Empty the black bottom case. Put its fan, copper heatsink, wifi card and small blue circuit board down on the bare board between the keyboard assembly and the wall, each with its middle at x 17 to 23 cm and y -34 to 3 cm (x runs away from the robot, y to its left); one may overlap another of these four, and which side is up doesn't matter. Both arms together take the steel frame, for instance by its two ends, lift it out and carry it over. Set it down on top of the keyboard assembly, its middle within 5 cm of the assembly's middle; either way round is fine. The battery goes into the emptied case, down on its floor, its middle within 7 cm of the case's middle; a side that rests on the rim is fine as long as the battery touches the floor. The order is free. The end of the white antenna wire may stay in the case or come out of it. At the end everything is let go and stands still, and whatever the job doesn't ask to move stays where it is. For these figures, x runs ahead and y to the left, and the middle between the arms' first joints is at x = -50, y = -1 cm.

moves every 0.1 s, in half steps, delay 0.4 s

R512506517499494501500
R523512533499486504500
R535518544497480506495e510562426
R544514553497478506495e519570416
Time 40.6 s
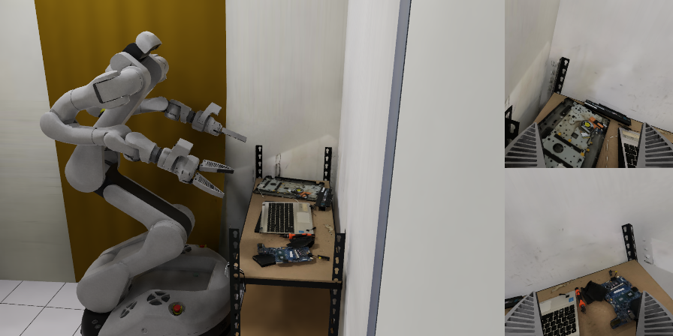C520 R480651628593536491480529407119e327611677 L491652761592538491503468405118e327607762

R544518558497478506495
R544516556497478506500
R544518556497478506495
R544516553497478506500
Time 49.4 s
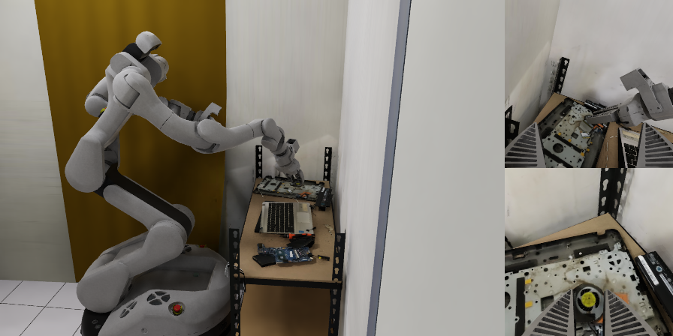C520 R548697747535577554584500445035e452622655 L491652761592538491503468405118e327607762

hold
R505500480500502500500
R512500459
R514506439499504499500
R514506433500506500500
R511510430
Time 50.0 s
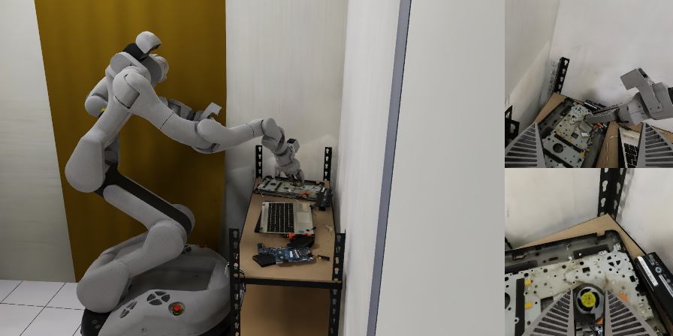C520 R549696747535577554584500445035e453622654 L491652761592538491503468405118e327607762

R510512429499504501500
R511508430500506500500
R511508433
R510510432500504503500
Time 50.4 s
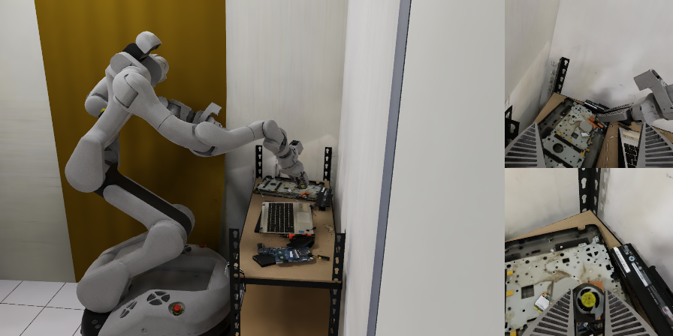C520 R553696735538576553582499442035e452623647 L491652761592538491503468405118e327607762

R514506430
R514504433500504500500
R517502430500506500500e488506472
R513504432
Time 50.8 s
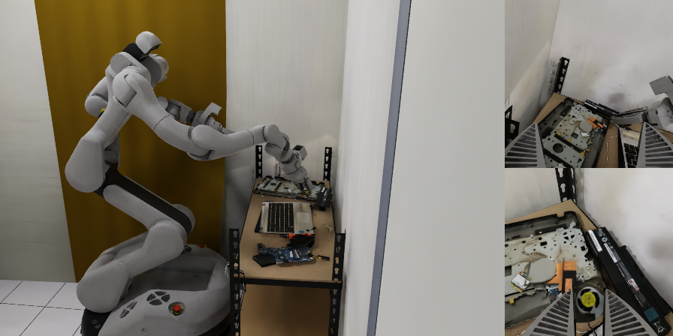C520 R556697721539576551580499439035e451624639 L491652761592538491503468405118e327607762

R508514430499504501500
R515512426497506500500
R515512426
R515510423497504500500
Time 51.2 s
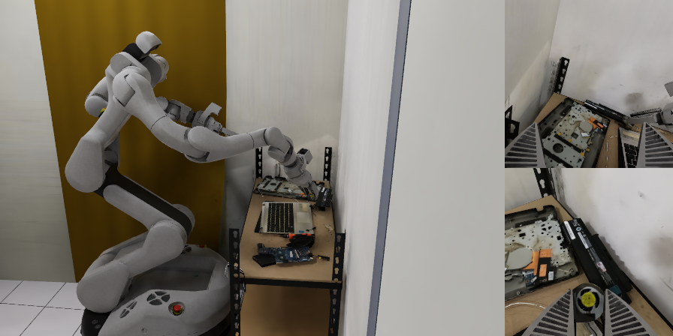C520 R560696708541576551577500437035e451624633 L491652761592538491503468405118e327607762

R519506422499506499500
R520504425499506499500
R517506425
R518506426497504500500
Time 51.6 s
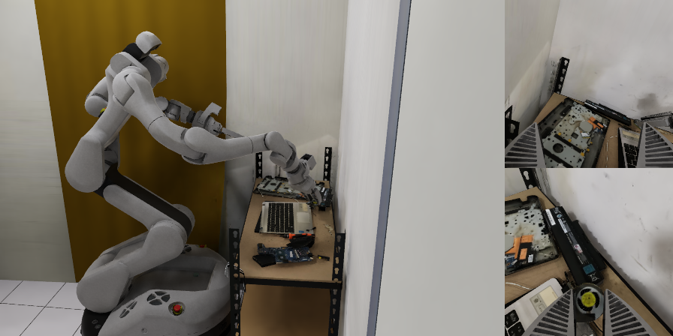C520 R563697695542576549576501434035e449623627 L491652761592538491503468405118e327607762

R521504423497506500500
R516514435
R514524442499504499500
R506538464
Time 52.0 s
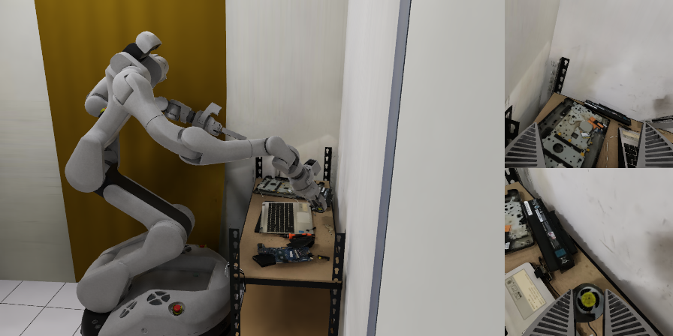C520 R566698681544576548573501432035e449622623 L491652761592538491503468405118e327607762

R498548484
R492544500
R492530503
R492518500499498501520
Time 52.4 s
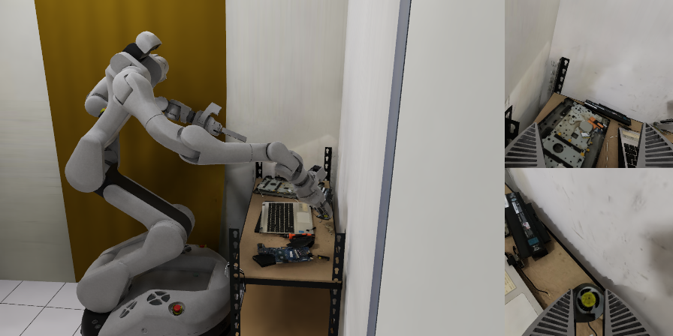C520 R571700669546576546570500429035e449621621 L491652761592538491503468405118e327607762

R492514500499498501520
R492512500499498501511
R492512500
R491510497
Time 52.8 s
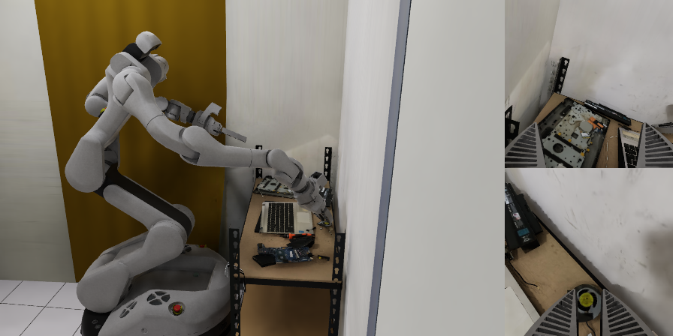C520 R571705668547576546570500429033e449622624 L491652761592538491503468405118e327607762

R493510499
R494508500
R496484502
R496462502
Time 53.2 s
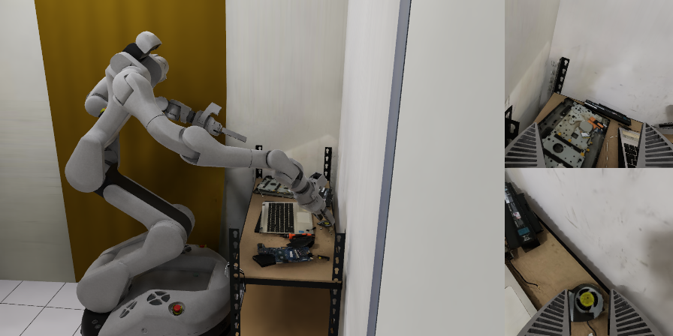C520 R571706668546576546570500429048e449622624 L491652761592538491503468405118e327607762

R499450501500500500486
R502446504500502500486e500496489
R504462501500502500494e501498499
R496496502
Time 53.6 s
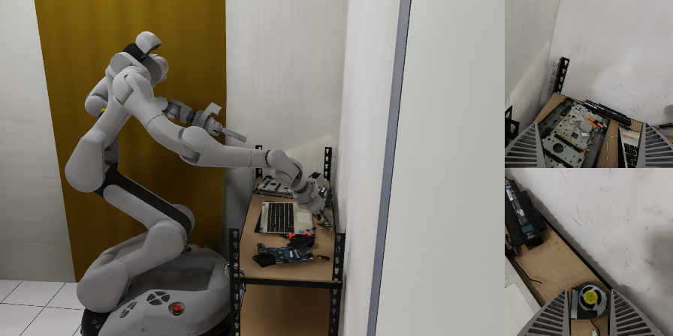C520 R569705669545577546571500430048e449622623 L491652761592538491503468405118e327607762

R497502500
hold
hold
hold
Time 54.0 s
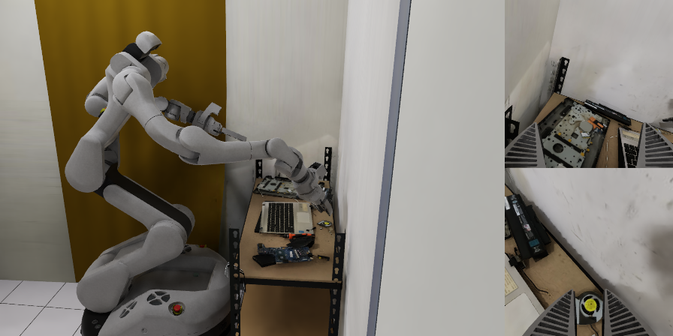C520 R570697669546577545571500429033e449621621 L491652761592538491503468405118e327607762

hold
R503500503e499502501
R507500515501502499500e502504507
R513500532503506497500e502506516
R518500551506510497500e503508525
R519500570508512497500e506510534
R517502583507514498500e507510542
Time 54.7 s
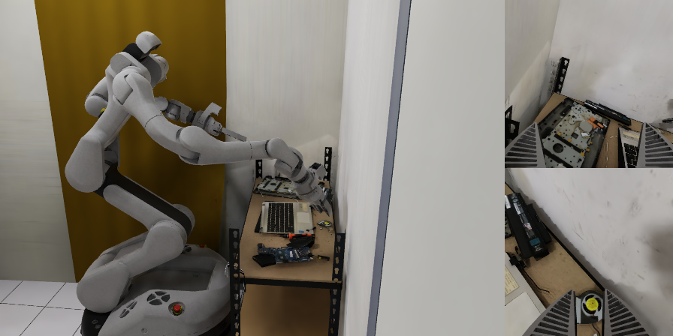C520 R570697670546577545571500429033e449621622 L491652761592538491503468405118e327607762

R512506589507514501500e508510549
R505508599507514501500e505512555
R498510603506516503500e503512558
R487512609506518506500e501510562
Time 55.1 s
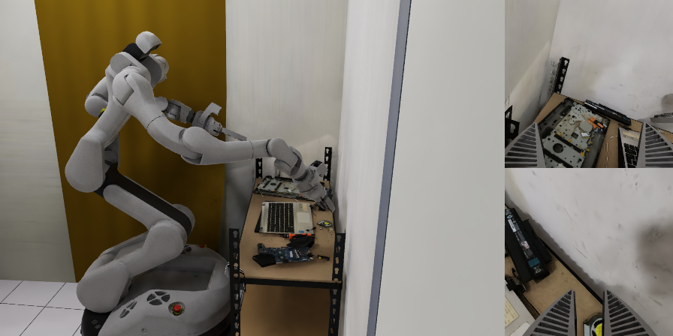C520 R574697679551574544565500424033e450622627 L491652761592538491503468405118e327607762

R476512609504518507500e499508565
R464514610503516508500e496508568
R453514607500512511500e494504569
R443510606497512511500e493500571
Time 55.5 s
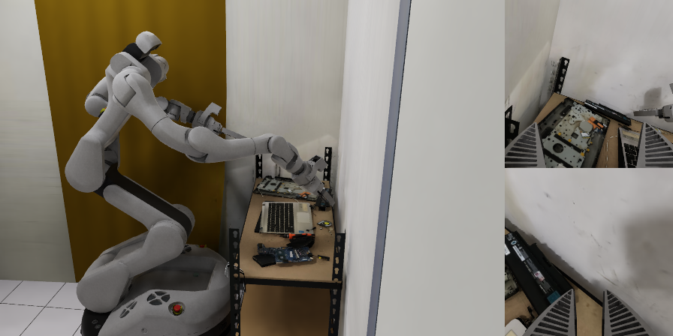C520 R576698698556573540555503416033e451624638 L491652761592538491503468405118e327607762

R436504602497510511500e490500568
R427504596496508513500e487498565
R424500588496506513500e487494563
R425496581495504511500e487492557
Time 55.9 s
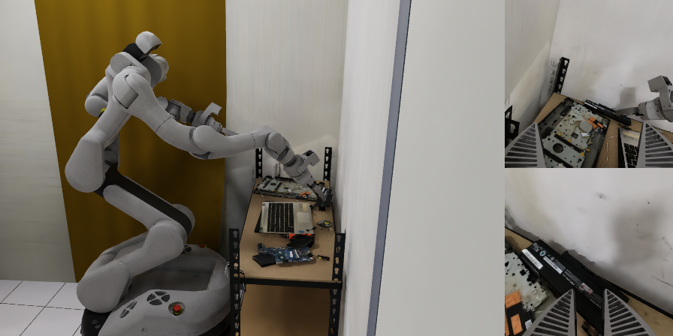C520 R570700717556576533544506410033e451625652 L491652761592538491503468405118e327607762

R427494571493502510500e487492551
R433492561493500510500e488490547
R439492552495500509500e488492541
R450490541496500507500e489494531
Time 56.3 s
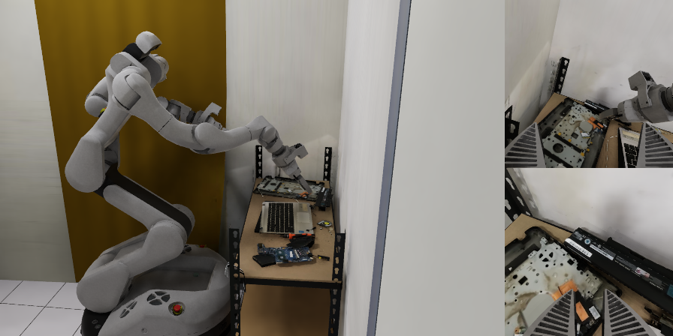C520 R556700734552581526538505408033e449624664 L491652761592538491503468405118e327607762

R460492531497498506500e492496523
R475496518e495498511
R486500509e497500506
R494500506
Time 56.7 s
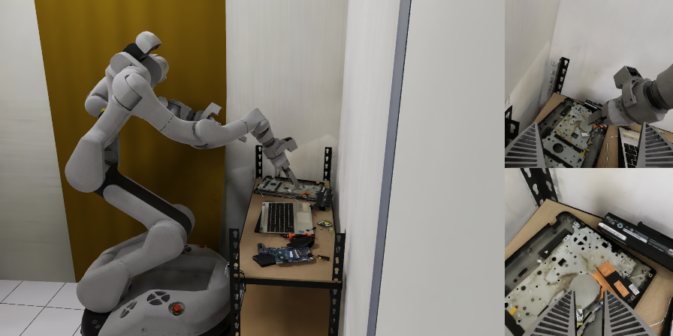C520 R544698745548585521536503407033e446622673 L491652761592538491503468405118e327607762

R496500504
hold
hold
hold
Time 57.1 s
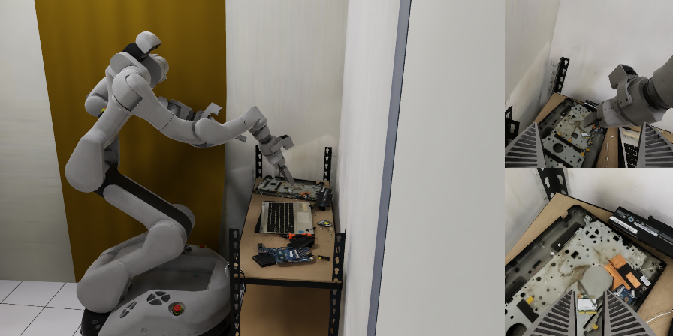C520 R540698748546586521537503407033e445622675 L491652761592538491503468405118e327607762

R497516500
R497534500500502500500
R500540497
R503536497
R501526499
R501516499
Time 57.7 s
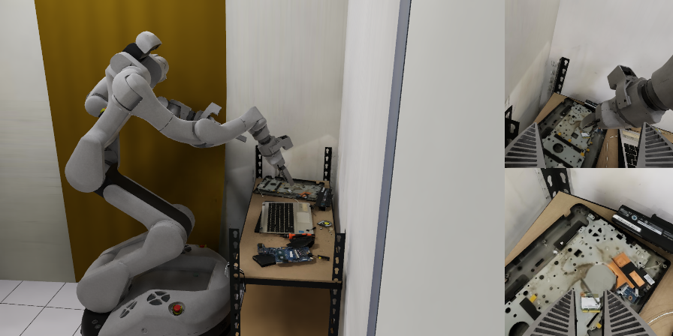C520 R540699748546586521537503407033e445622676 L491652761592538491503468405118e327607762

R503508500
R504504498
R501502499499500499479
R501502499499500499479
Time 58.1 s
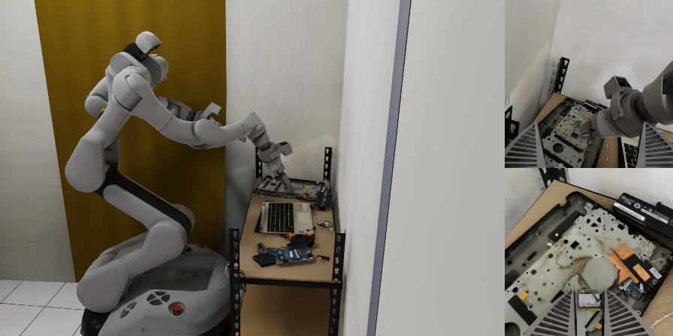C520 R539706748546587521536503407033e444623676 L491652761592538491503468405118e327607762

R504502496499502499491
R503502497500502500493
R501502496500500500493
R501502496500500500493
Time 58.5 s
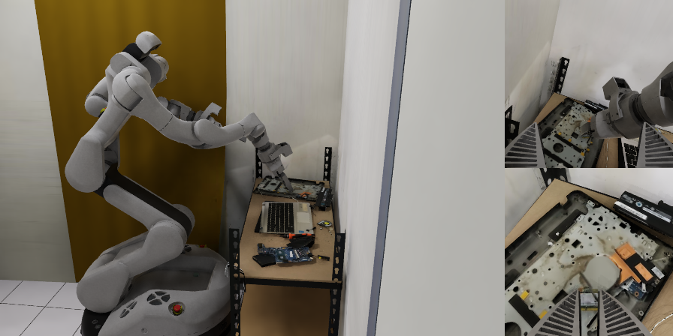C520 R539706749546587521536503407020e444623676 L491652761592538491503468405118e327607762

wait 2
R501484499
R501466499
R497454506
R497452506
R497470506
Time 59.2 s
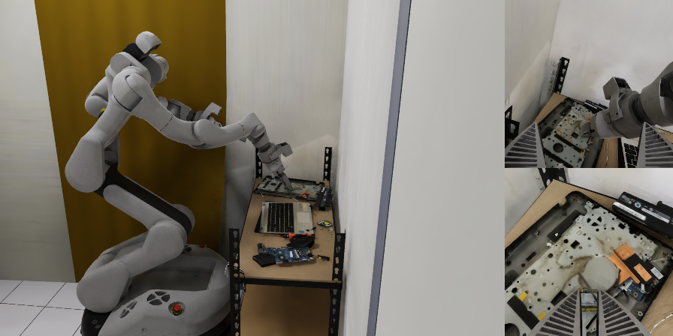C520 R540706748546586520536503407019e444623676 L491652761592538491503468405118e327607762

R499486507
R497494506
R497494506
R499494507
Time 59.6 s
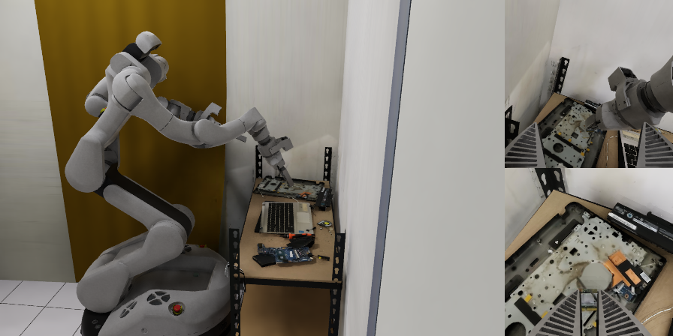C520 R540699747546586519535502407019e444623676 L491652761592538491503468405118e327607762

R497494506
R499496504
R500496503
hold
hold
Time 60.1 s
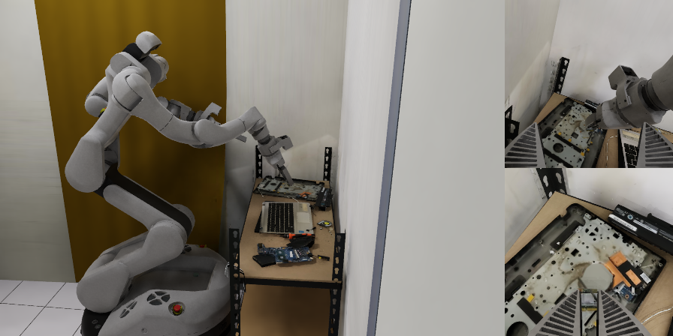C520 R540698748546587520536502407019e445623676 L491652761592538491503468405118e327607762

R509498481
R519500463
R526502444
R528502439
R530504434
R530504434
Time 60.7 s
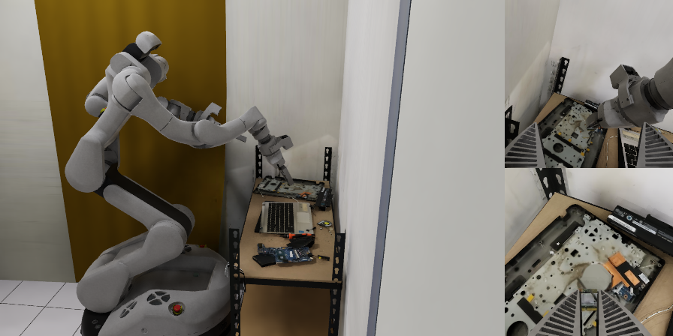C520 R541698746546586520536503407019e445623674 L491652761592538491503468405118e327607762

R530502434
R530502434
R530502434
R531502433
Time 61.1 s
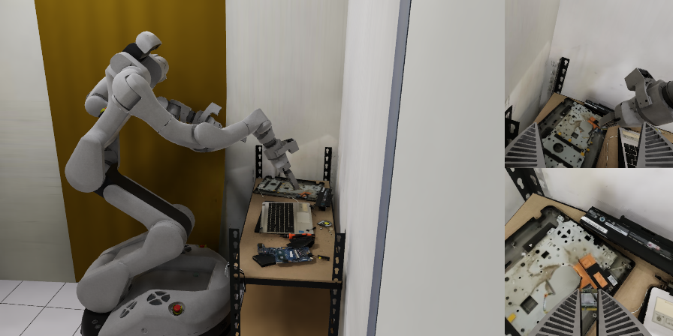C520 R546698734546586520536503407019e448624667 L491652761592538491503468405118e327607762

R532500431
R534500430
R535500428e519484451
R534502427e519482449
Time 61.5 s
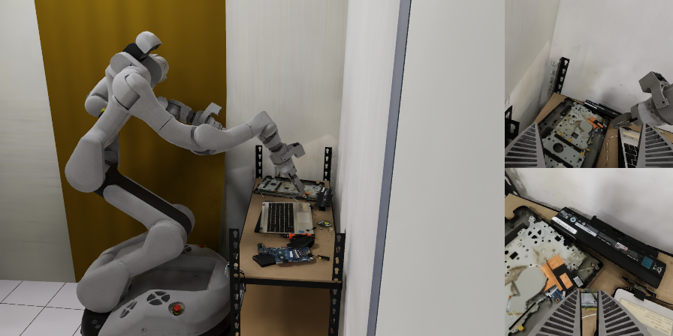C520 R551699722545587521536504407019e450624658 L491652761592538491503468405118e327607762

R538498426
R535500428
R535502428
R535502426
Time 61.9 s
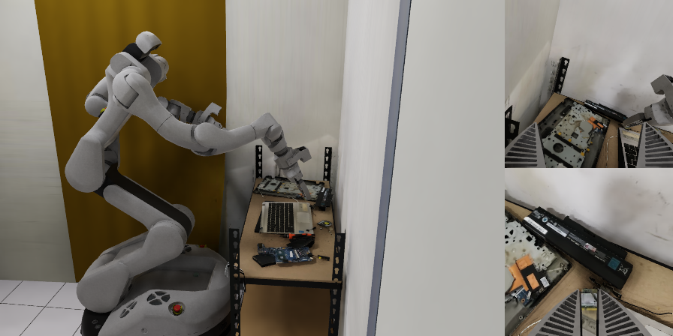C520 R557699709545587521537503407019e453622650 L491652761592538491503468405118e327607762

R535502426
R535504426
R532512434
R528520444
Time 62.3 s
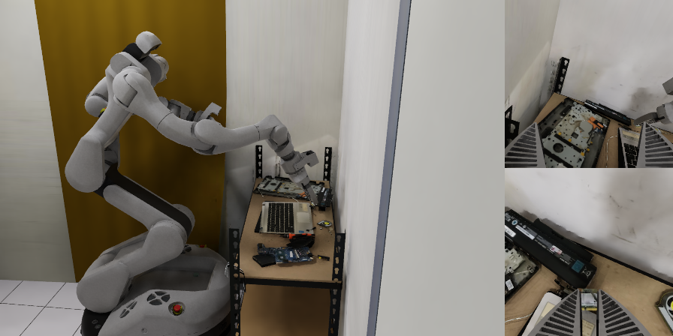C520 R562699697545587522537504407019e456619642 L491652761592538491503468405118e327607762

R519530466
R511538483
R504530493
R501520496
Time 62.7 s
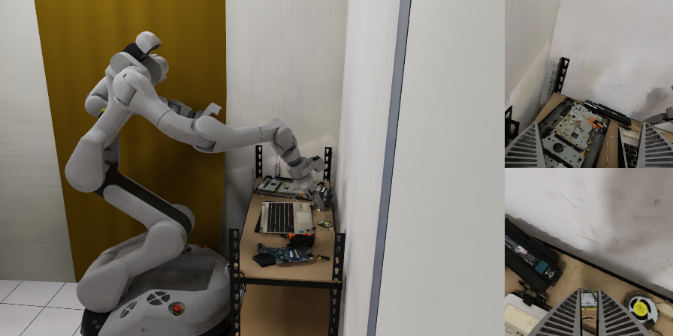C520 R567701685545587521536504407019e457617638 L491652761592538491503468405118e327607762

R500514497497500500514
R499510499497500500512
R500506497499500499507
R501506493
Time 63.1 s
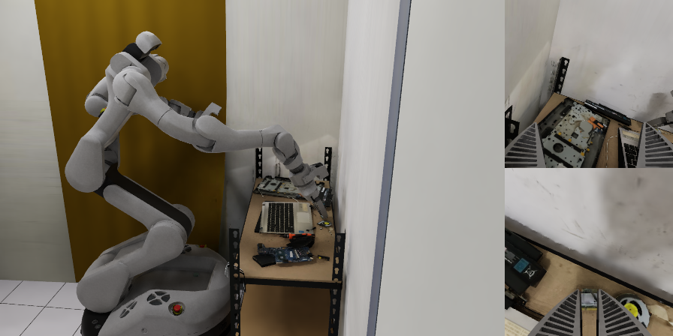C520 R570706682546586521536503407019e457617638 L491652761592538491503468405118e327607762

R500506494
R500504494
R501484496
R501462499
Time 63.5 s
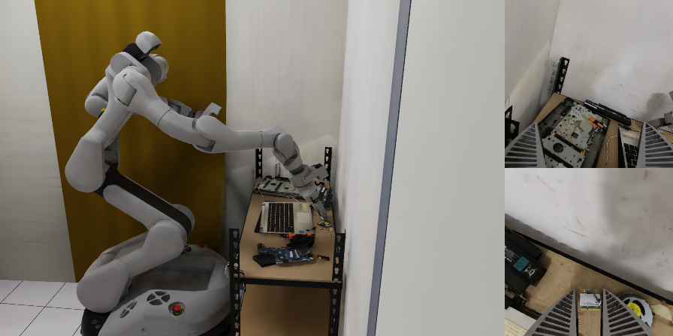C520 R569707683546586521536503407029e457617639 L491652761592538491503468405118e327607762

R496452504501500501511
R496448510501500501511
R497468506500500500506
R499488504e504490490
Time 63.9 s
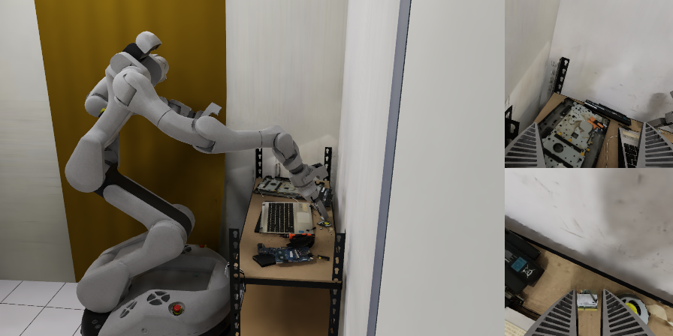C520 R570706682546586520536502407029e457617638 L491652761592538491503468405118e327607762

R497496503e505492491
R507490498
R504492501
R502494504
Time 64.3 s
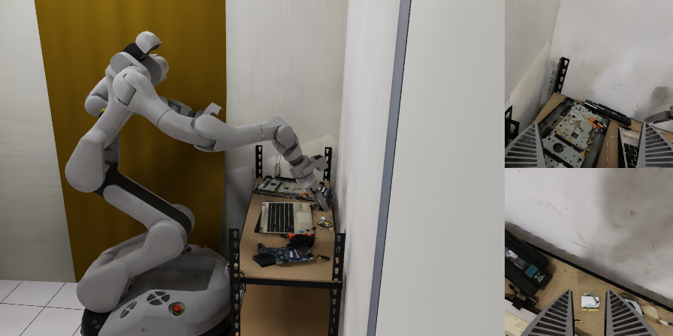C520 R569699683546587519536502407039e458615637 L491652761592538491503468405118e327607762

R502496504
R500498503
hold
hold
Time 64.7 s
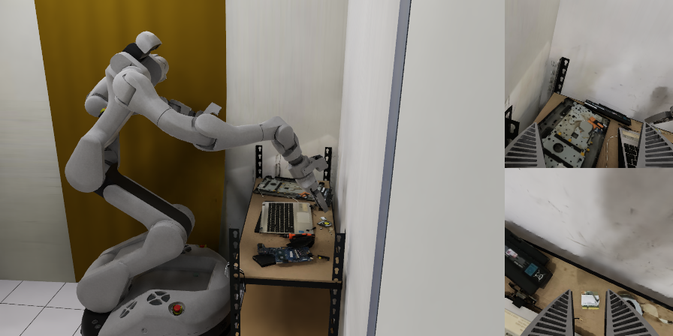C520 R569699682546587519535502407039e458615636 L491652761592538491503468405118e327607762

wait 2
R502500530501492496500e502498504
R501496603504472487500e499502510
R486492683509448479500e499504518
R450490735512434476500e498506520
R420492720511434480500e498506517
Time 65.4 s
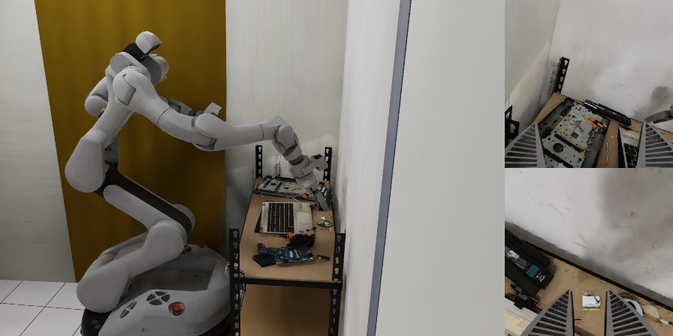C520 R569698684546586520536503407039e458615636 L491652761592538491503468405118e327607762

R431492650508452488500e499502513
R472492561503480494500e500500506
R497494511
hold
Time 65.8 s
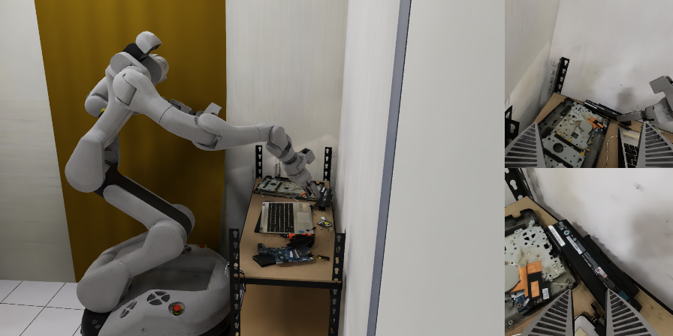C520 R561699721545578543568501427039e457616638 L491652761592538491503468405118e327607762

R504500496
R506502494
R506502494
R504502496
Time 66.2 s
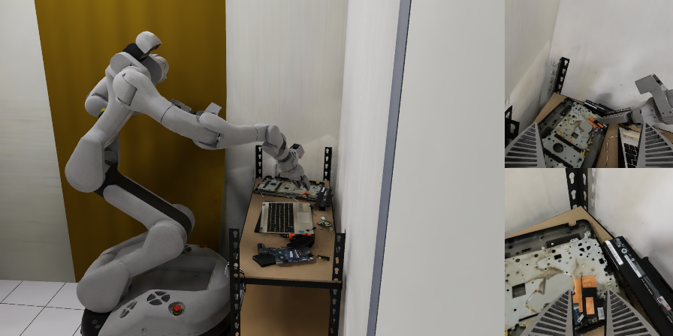C520 R554698735540575552578501438039e457616639 L491652761592538491503468405118e327607762

R503502497
hold
hold
hold
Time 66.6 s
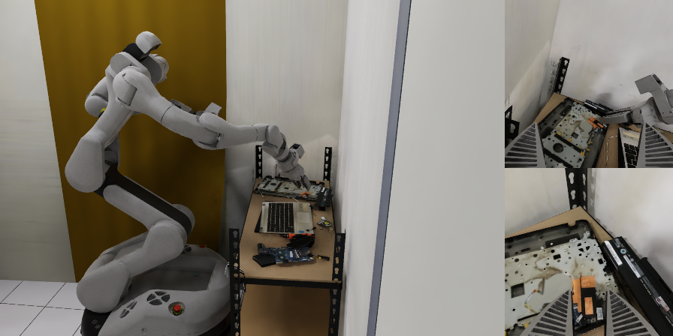C520 R554698734541576552579500438039e457616639 L491652761592538491503468405118e327607762

R500516500
R500534500
R493542504
R492538506501502501500
R493528504
R494522503
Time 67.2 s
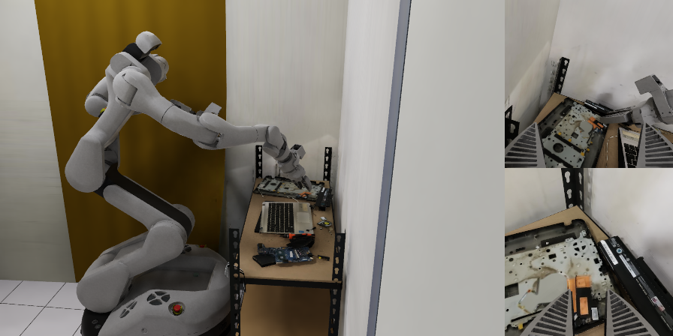C520 R556700733542575551578499438039e457617640 L491652761592538491503468405118e327607762

R494512503
R493506504
R492506503501498501479
R492506503501498501479
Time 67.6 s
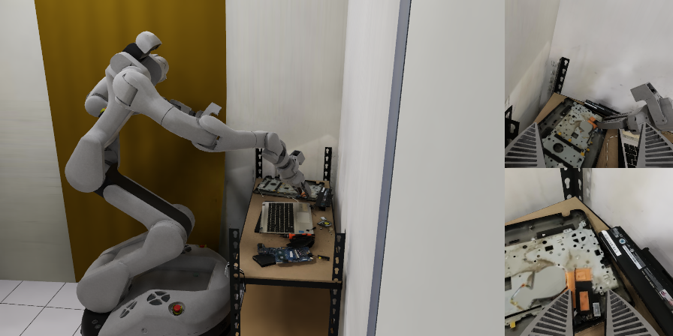C520 R556705734542575551577499437039e456619642 L491652761592538491503468405118e327607762

R494506500499500501491
R494506500499500501491
R494506500499500501491
R496506499
